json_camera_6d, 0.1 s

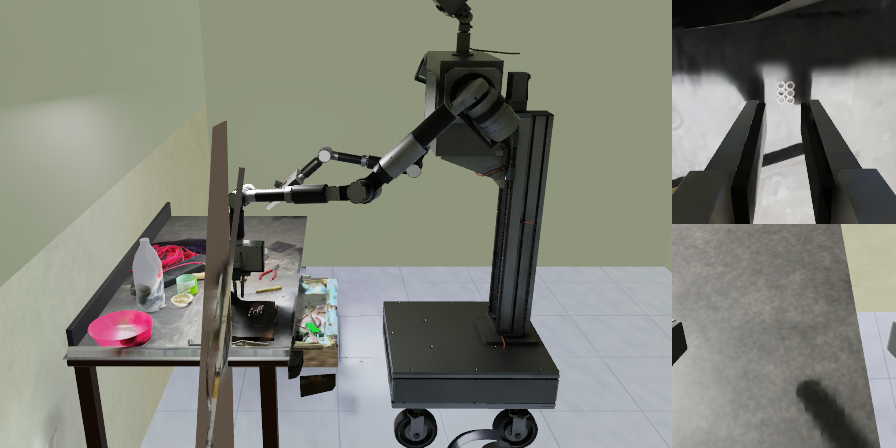R -260 -82 2580, -74 63 24, 1 -34 94, 82. L -289 206 1925, -3 94 35, -100 -1 -3, 13. Base. Camera 881, 0 -94 -34
{"right": {"position": [-0.260, -0.082, 2.580], "rotation": [-0.671, -0.698, -0.250, 0.008, -0.344, 0.939], "gripper": 0.082}, "left": {"position": [-0.289, 0.206, 1.925], "rotation": [0.027, 0.352, -0.936, -0.999, -0.014, -0.034], "gripper": 0.013}, "base": [0.000, 0.000, 0.000]}

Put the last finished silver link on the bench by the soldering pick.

{"right": {"position": [-0.260, -0.082, 2.580], "rotation": [-0.671, -0.698, -0.250, 0.009, -0.344, 0.939], "gripper": 0.082}, "left": {"position": [-0.285, 0.196, 1.921], "rotation": [0.027, 0.352, -0.936, -0.999, -0.014, -0.034], "gripper": 0.012}, "base": [0.000, 0.000, 0.001]}
